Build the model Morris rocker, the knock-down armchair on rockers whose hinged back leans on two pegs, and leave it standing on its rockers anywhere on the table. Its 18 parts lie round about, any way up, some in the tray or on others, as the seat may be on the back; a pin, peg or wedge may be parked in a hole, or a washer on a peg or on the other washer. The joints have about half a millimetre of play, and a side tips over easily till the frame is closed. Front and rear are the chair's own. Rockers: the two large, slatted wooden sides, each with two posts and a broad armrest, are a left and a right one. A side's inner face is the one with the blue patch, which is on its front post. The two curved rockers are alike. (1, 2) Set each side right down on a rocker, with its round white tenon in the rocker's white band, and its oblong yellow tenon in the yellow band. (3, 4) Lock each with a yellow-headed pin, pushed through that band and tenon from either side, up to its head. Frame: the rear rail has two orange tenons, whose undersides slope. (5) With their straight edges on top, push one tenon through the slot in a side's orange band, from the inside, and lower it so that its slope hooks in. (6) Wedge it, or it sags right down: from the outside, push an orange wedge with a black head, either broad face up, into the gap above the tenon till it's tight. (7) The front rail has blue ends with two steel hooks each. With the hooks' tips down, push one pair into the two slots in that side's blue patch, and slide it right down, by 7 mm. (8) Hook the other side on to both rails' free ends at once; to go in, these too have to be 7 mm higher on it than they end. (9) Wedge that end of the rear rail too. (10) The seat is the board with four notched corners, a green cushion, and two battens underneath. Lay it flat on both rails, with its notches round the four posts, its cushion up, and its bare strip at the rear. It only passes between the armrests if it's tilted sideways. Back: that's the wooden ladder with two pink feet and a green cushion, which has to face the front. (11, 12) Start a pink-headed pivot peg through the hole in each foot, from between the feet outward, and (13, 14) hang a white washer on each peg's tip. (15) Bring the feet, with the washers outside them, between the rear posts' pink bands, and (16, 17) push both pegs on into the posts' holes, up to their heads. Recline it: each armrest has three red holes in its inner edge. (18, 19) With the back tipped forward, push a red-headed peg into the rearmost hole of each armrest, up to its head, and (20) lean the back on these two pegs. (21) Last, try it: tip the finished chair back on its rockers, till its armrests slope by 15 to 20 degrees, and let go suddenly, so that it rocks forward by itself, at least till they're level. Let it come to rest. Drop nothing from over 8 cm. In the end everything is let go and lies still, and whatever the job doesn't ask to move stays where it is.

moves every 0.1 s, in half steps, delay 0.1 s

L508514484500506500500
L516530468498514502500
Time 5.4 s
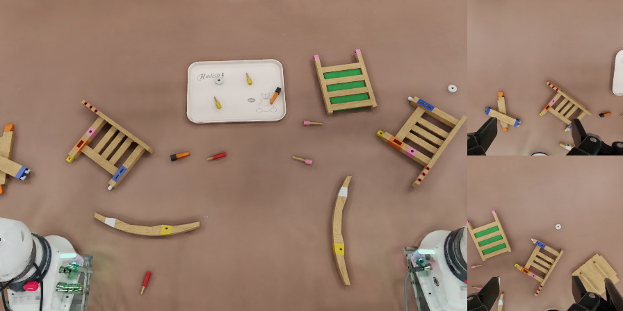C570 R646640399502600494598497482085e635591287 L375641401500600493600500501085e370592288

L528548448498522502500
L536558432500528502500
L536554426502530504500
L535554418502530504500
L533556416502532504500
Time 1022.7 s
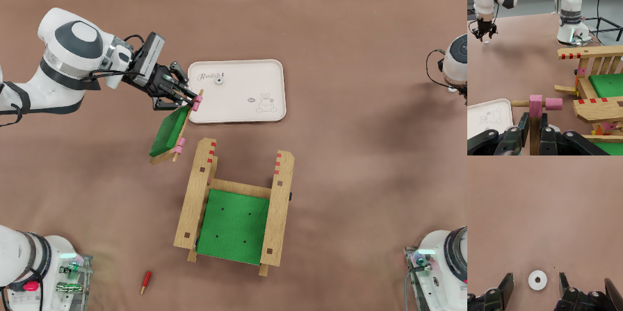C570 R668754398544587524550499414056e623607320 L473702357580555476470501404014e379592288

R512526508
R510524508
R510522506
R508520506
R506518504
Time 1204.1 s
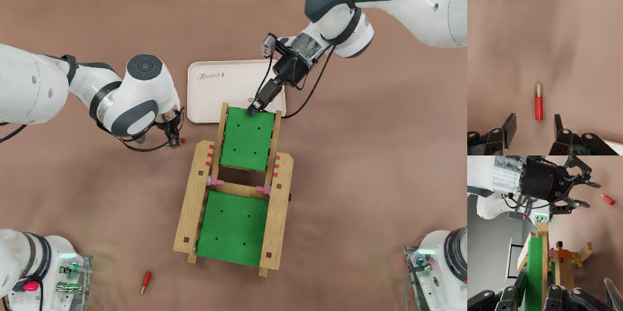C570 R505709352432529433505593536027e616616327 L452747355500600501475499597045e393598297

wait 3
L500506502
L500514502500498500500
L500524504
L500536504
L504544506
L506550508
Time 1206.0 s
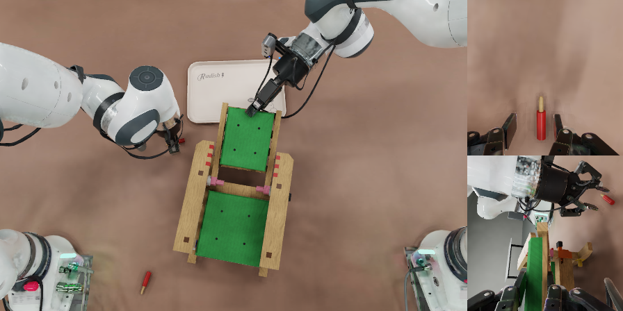C570 R505709352432529433505593536027e616616327 L451756354500600500473500596045e399602300

L512520514e524516510
L512520514
L512520514
L510518512
L508514512
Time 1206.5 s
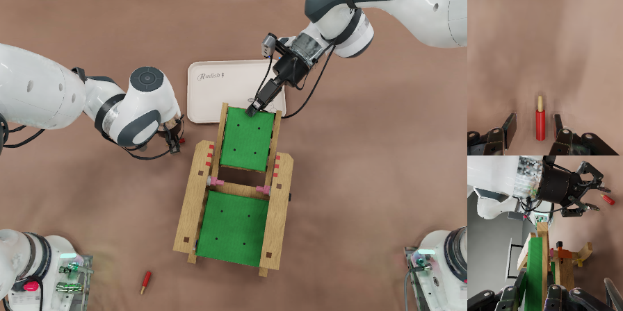C570 R505709352432529433505593536027e616616327 L452757354500600501474499596045e400602300

L506508508
L504502504
hold
L498494498
L498494496
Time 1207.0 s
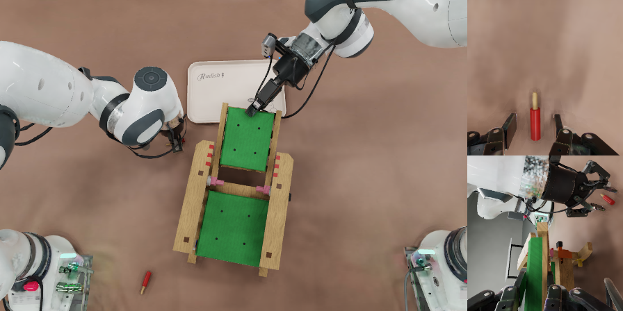C570 R505709352432529433505593536027e616616327 L453759356500600501474499596045e402604302

L496494496
L496494496
L496494496
L496494496
L496494496
L496494496
L496496496498500500460
L496496496498500500460
L494498494498500502460
L494500494498500502469
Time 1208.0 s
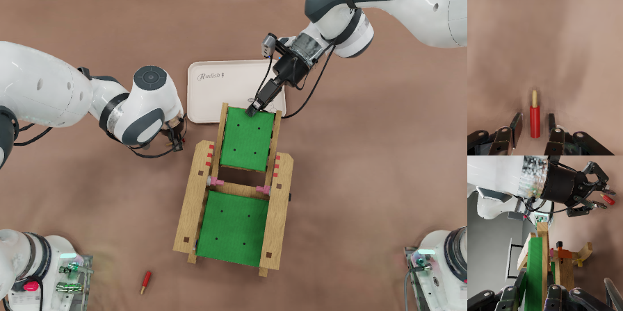C570 R505709352432529433505593536027e616616327 L453759356501600501474499596017e401603301

L494500496498500502483
L496500496498500502495
L492516492498500502492
L496530494
L506522504
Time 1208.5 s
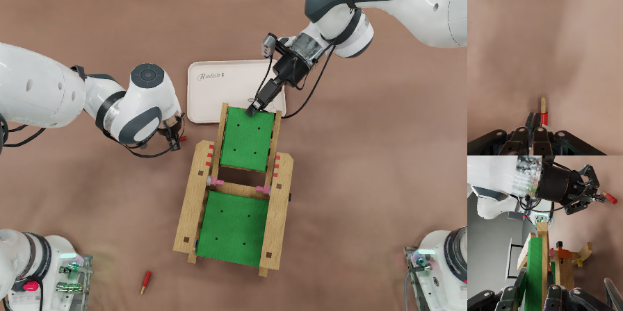C570 R505709352432529433505593536027e616616327 L451758354499600499474501596000e400602300

L514508512
L516496514
L500500500500500500500
hold
hold
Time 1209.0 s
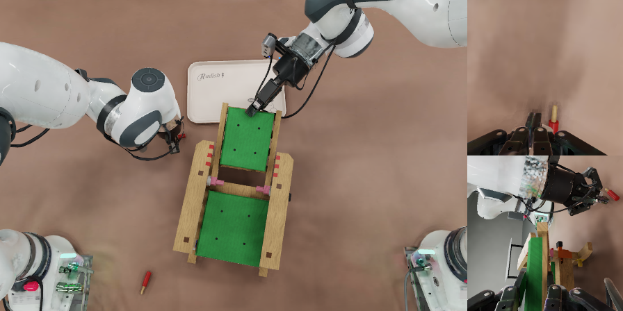C570 R505709352432529433505593536027e616616327 L450759354499600499474501596000e401603301

hold
hold
hold
L500500500500500500540
L500500500500500500540
L500500500500500500540
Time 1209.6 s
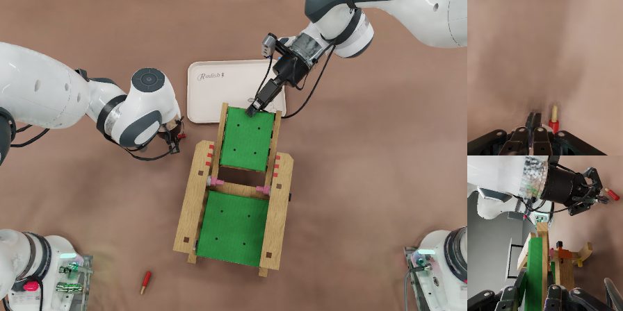C570 R505709352432529433505593536027e616616327 L451759354499600499474501596011e401603301

L500500500500500500531
L500500500500500500519
L500498500500500500508
hold
L502496502
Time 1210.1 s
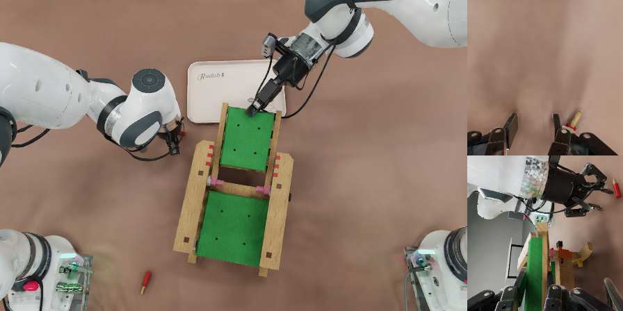C570 R505709352432529433505593536027e616616327 L450760353499600499474501597042e401603301

L502494502
L502494502
L502490502
L502486502
L502478502
L502470502
L502460502
L500450502
L498444500
L498440498e474472458
L496440496e474472458
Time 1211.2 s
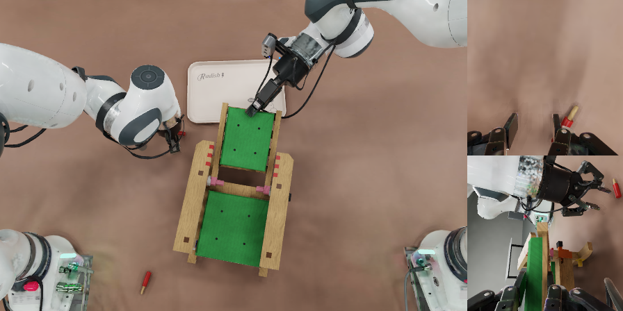C570 R505709352432529433505593536027e616616327 L451755354499600499474501596042e399602299

L496442494
L496450492
L496456492
L494466492
L492474492
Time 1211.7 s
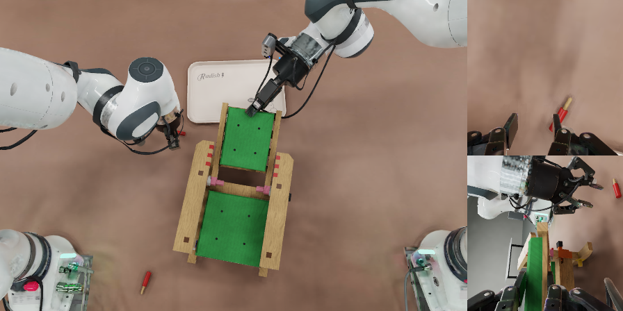C570 R505709352432529433505593536027e616616327 L452749355499600500474500597042e397599296

L492480490
L492482490
L492482490
L492482490
L494482492
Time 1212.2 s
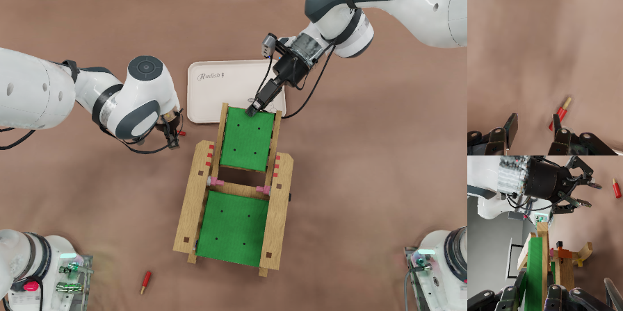C570 R505709352432529433505593536027e616616327 L451749355499600499474500596042e396598295

L496486492
L498490494
L498496498
hold
L500504502
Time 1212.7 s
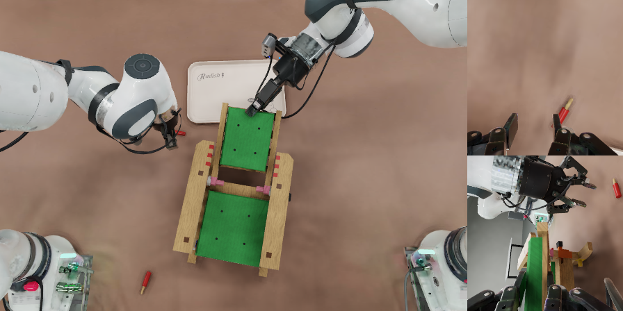C570 R505709352432529433505593536027e616616327 L450746353499600499474501597042e395597293

L502506502
L502504502
L502504502
L502504502
L502504502
L502504502
L502504502
L502504502e504502502
L500502500e502500500
L500500500e500500500
Le500500500
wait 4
L500500506500508500500
L502500510500516500500
L504502520500526500500
L506504528500534500500
L508504538502540500500
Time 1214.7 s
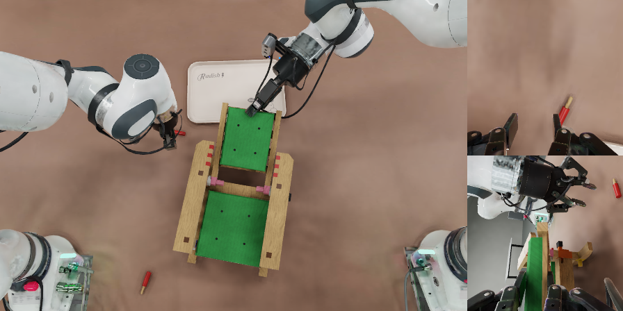C570 R505709352432529433505593536027e616616327 L451746354499600499485501599042e395597293

L508506544502542500500
L508506538500534500500
L508506536500530500500
L510506532500528502500
L512506530500528502500
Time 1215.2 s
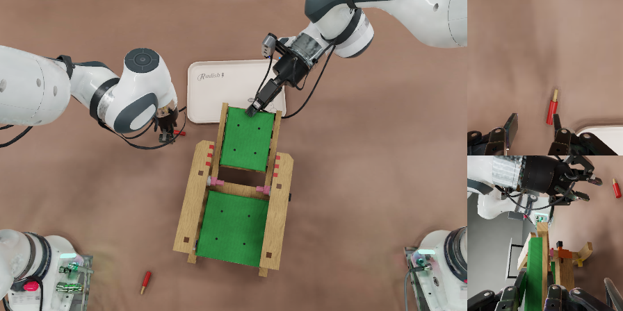C570 R505709352432529433505593536027e616616327 L451747358500600500507500600042e396598295

L510504524500522502500
L508504524500520502500
L506504526500522502500
L504502522500518502500
L504502520500512502500
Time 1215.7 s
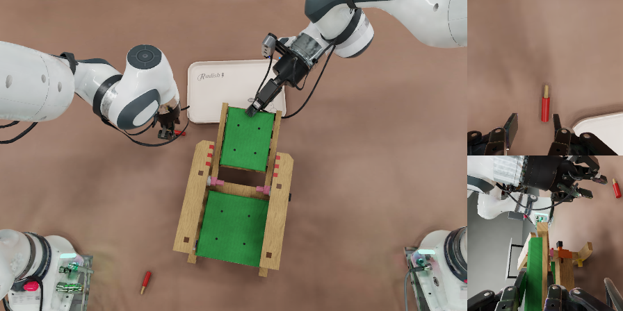C570 R505709352432529433505593536027e616616327 L452747361500600500520500598042e397599297

L502502516500506502500
L502502512
L502500512
L502500512
L502500512
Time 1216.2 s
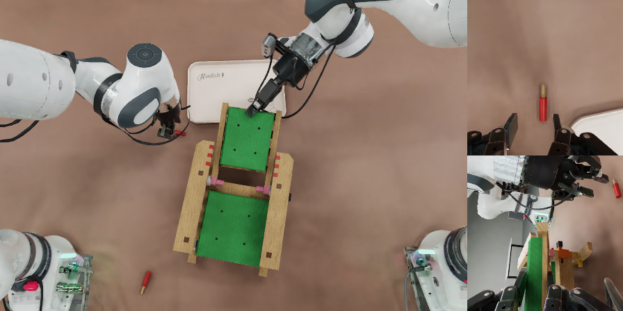C570 R505709352432529433505593536027e616616327 L452747362500600500522500598042e397600298

L500502510
L500502506
hold
hold
hold
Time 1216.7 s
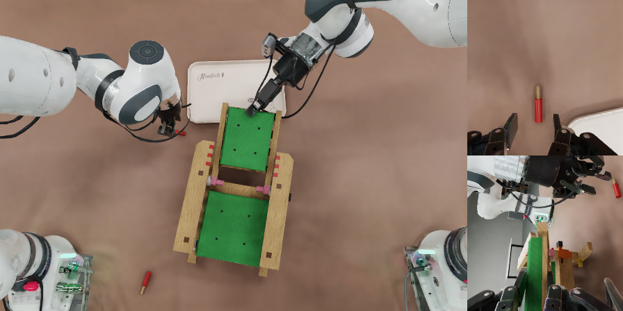C570 R505709352432529433505593536027e616616327 L452748363499600500523500597042e397600299

hold
hold
hold
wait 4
L500504498
L500512498
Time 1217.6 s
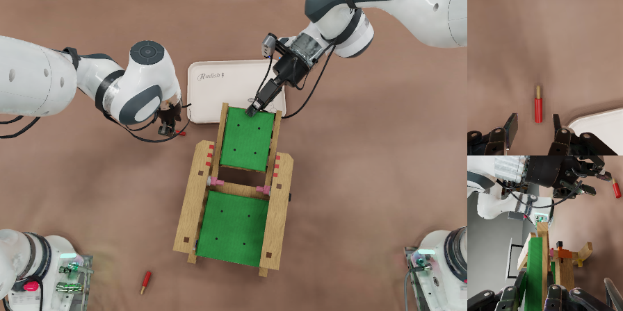C570 R505709352432529433505593536027e616616327 L452748363499600500523500597042e397601299

L500522498
L500534498
L502542500
L504544502
L506540504
L508534506
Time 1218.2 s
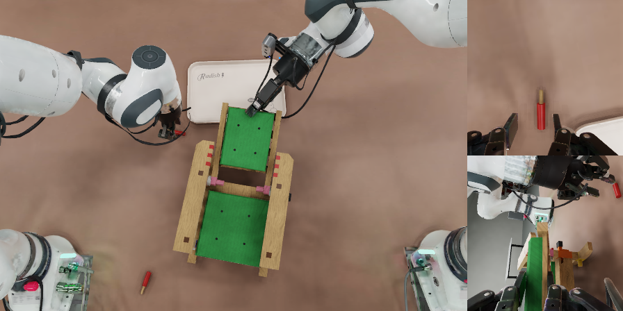C570 R505709352432529433505593536027e616616327 L451753362498600499523502597042e399602301

L508530506
L508526508
L508522508
L508522508
L510518508
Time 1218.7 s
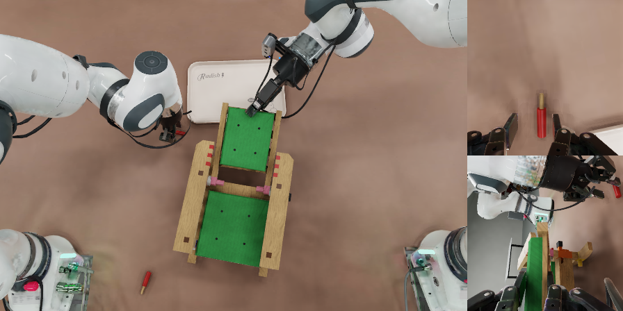C570 R505709352432529433505593536027e616616327 L451756362498600499523502597042e401604303

L510516508
L510512508
L508510508
L508508508
L508508508
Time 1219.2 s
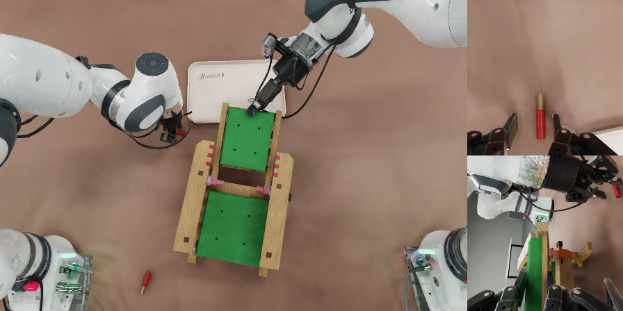C570 R505709352432529433505593536027e616616327 L452757362498600499523501597042e402605304

L506508506
L504508504
L502504502
hold
hold
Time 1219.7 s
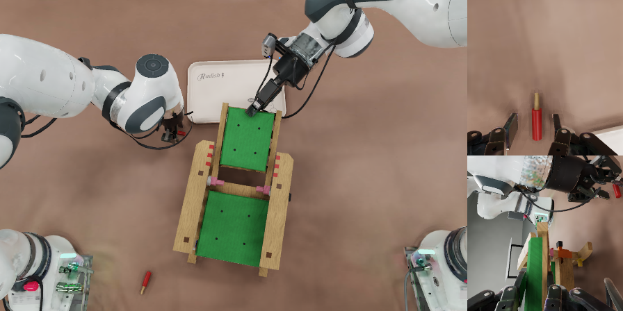C570 R505709352432529433505593536027e616616327 L452759363499600500523500597042e402605304

hold
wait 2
L500498498500500498460
L500498498500500498460
L500498498500502498460
L498498496500502500472
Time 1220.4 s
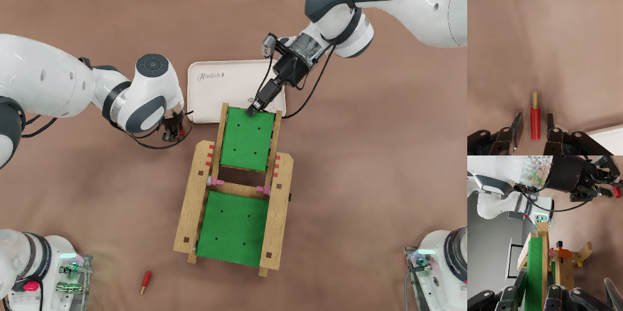C570 R505709352432529433505593536027e616616327 L453758363500600500522500597014e402605304

L498498496500502500486
L496500496
L490516488
L490514490
L490514490
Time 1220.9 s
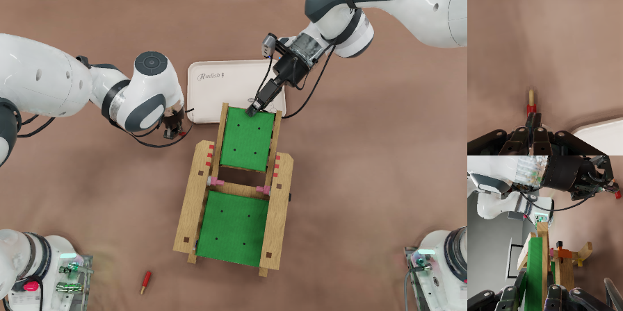C570 R505709352432529433505593536027e616616327 L454756364501600501522499597000e401605304

L490514490
L490514490
L490514490
L490514490
L490514490
L490514490
L490514490
L490514490
L490514490
L490514490
L490514490
L490514490
L490514490
L490514490
L490514490
L490514490
L490514490
L490512490
L490510490
L490508490
L490504490
L490502490
L490498490
L490494490
L490492490
L490488490498502502536
L490484490498502502536
L490482490498502502536
L490480488498502502525
L490478490498502502513
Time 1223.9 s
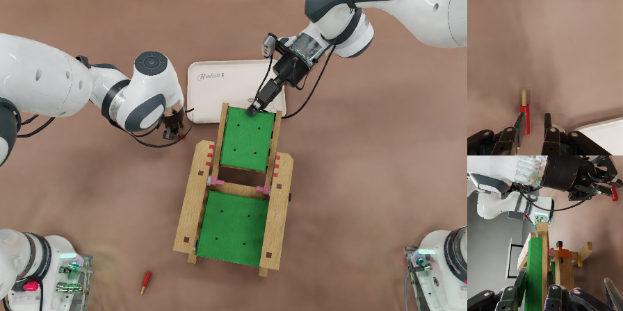C570 R505709352432529433505593536027e616616327 L453757364500600501523499597034e401605304

L494472494
L498470498
L498470498
L500470500
L500470500
L500470500
L500472500
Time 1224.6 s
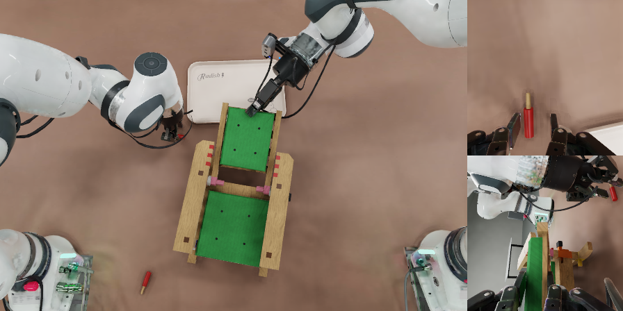C570 R505709352432529433505593536027e616616327 L453756363500600500523500597036e401604303

L498478500
L498488498
L496498498
L496506498
L498508500
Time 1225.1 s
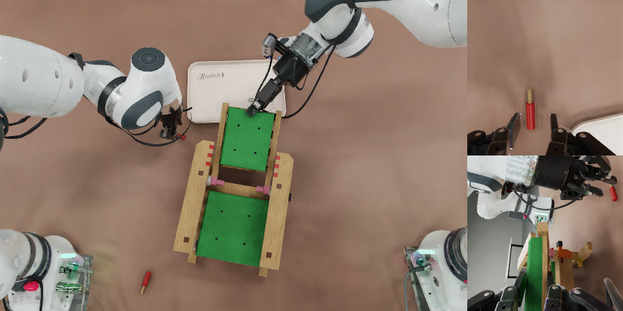C570 R505709352432529433505593536027e616616327 L452753362500600500523500597036e399602301

L500506502
L502504504
L504504506
L504504506
L504504506
L504504506
L504504506
L504504506
L504504506
L502504504
